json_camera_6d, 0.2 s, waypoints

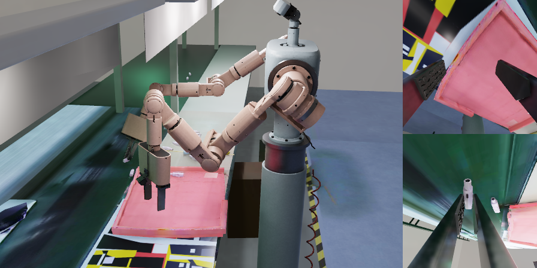R -325 100 2108, -37 93 -3, 86 33 -40, 12. L -154 219 1556, -3 94 33, -55 -29 78, 82. Camera 860, 0 -94 -34
{"right": {"position": [-0.325, 0.100, 2.108], "rotation": [0.358, 0.175, 0.917, 0.855, 0.332, -0.398], "gripper": 0.012}, "left": {"position": [-0.154, 0.219, 1.556], "rotation": [-0.835, 0.160, -0.527, -0.550, -0.292, 0.783], "gripper": 0.082}}

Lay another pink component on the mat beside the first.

{"right": {"position": [-0.324, 0.097, 2.107], "rotation": [0.352, 0.170, 0.920, 0.856, 0.338, -0.390], "gripper": 0.007}, "left": {"position": [-0.155, 0.219, 1.554], "rotation": [-0.835, 0.159, -0.528, -0.550, -0.292, 0.782], "gripper": 0.082}}
